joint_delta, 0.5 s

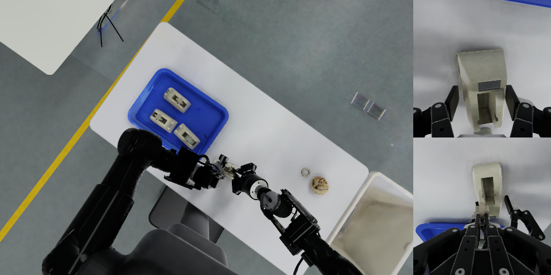R joints 64 -11 -15 76 53 -25 -16, 282 -4 117, 0 44 -90, -100 -1 -1, 8. L joints -56 0 23 -74 118 -30 12, 260 36 36, 20 -25 -95, 98 14 17, 62. Camera 306 148 1003, 3 2 -100, 56 -83 0

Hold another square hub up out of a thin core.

R475464557560576436607492 L482564450388496440524504
